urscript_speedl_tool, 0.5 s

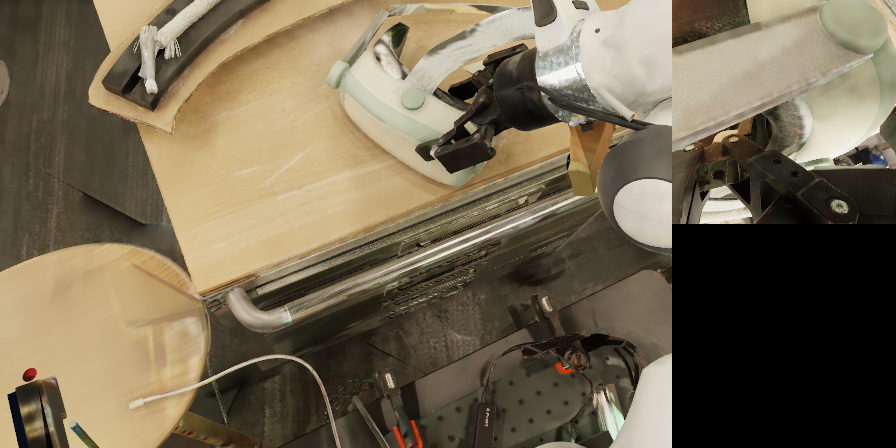R 111 726 353, -58 81 13, -45 -18 -87, 87. Camera 798, 0 95 31, 100 0 0

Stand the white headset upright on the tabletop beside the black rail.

speedl(in_tool([0.001, 0.000, -0.129, -0.01, 0.00, 0.00]), a=5)
rq_move(1)
